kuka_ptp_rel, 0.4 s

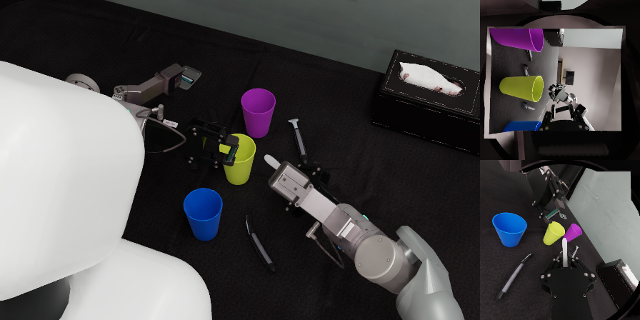R joints 36 58 -66 -101 18 -3 7, 466 -67 97, 57 74 -35, 78 -36 52, 12. L joints -72 45 107 -79 -147 38 -32, 442 29 146, 15 -98 -13, 12 -12 99, 39. Camera -115 -229 938, 55 24 -80, 39 -92 0

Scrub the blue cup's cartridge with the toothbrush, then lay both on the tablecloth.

R: PTP_REL {A1 0.59, A2 -0.58, A3 -1.74, A4 2.86, A5 -13.56, A6 -12.76, A7 -3.07}
R: GRIP(0.0)
L: GRIP(0.0)
